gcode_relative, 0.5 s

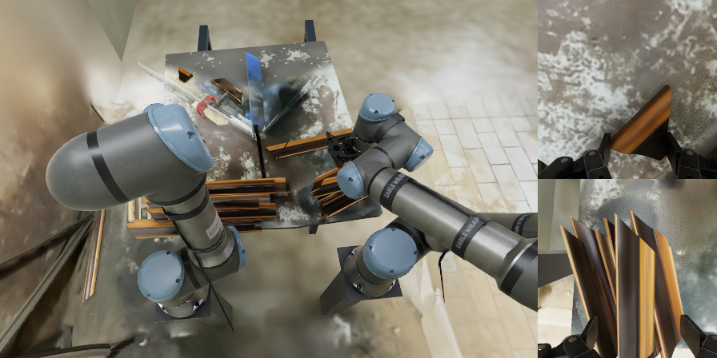R 287 -267 118, 0 0 -100, 99 16 0, 87. L 415 289 13, 0 0 -100, -76 -65 0, 60. Camera -186 19 1003, 47 -3 -88, -9 -100 -2

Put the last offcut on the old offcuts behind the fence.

T1 G91 G1 X0.0 Y0.0 Z0.0 A0.0 B0.0 C0.0 S87.3
T2 G91 G1 X-0.9 Y-0.2 Z23.4 A-0.2 B0.3 C0.0 S29.7
